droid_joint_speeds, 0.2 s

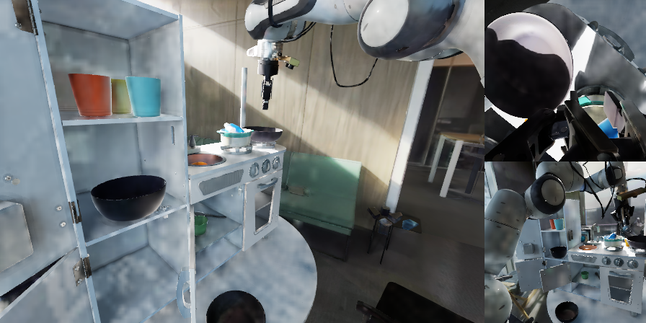R joints -7 29 -14 -57 2 98 -63, 710 -226 634, 14 -16 -98, -68 70 -21, 32. Camera 131 413 643, 71 -65 -27, -67 -75 4

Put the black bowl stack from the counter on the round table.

[0.00, 0.00, 0.00, 0.00, 0.00, 0.00, 0.00, 0.64]
